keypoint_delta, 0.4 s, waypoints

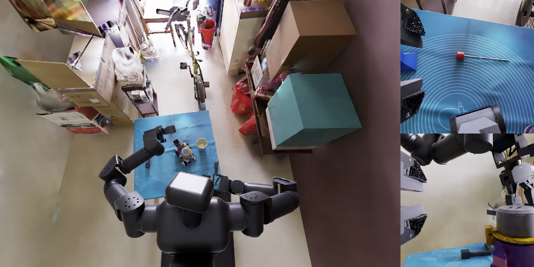R -108 1063 125, -97 7 24, 7 100 -3, 20. L -281 1138 423, 0 94 34, 30 33 -90, 47. Camera 1341, -1 94 35, 100 1 0

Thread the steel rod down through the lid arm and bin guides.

R500500500499496500500505500 L496544533514494522468503485
